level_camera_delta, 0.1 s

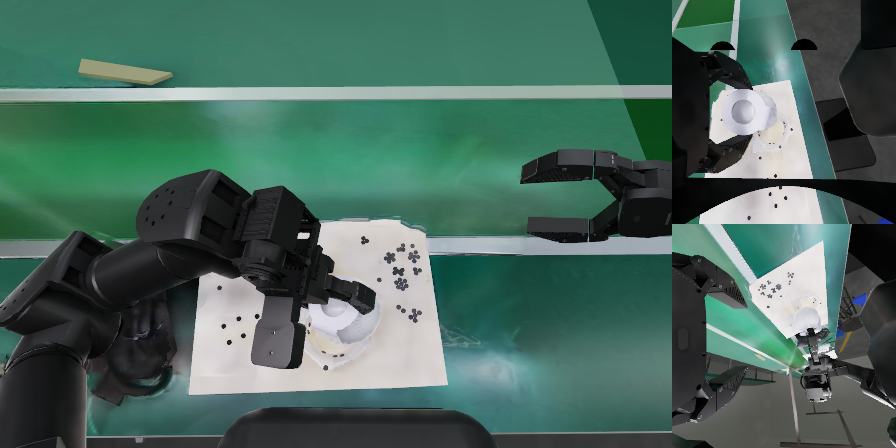R 246 459 218, -84 50 22, -44 -86 27, 108. L 3 584 97, 35 93 -8, -92 35 14, 88. Camera 762, 0 93 37, 100 0 0

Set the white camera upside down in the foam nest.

R500500500500500500499 L499515484506506520485
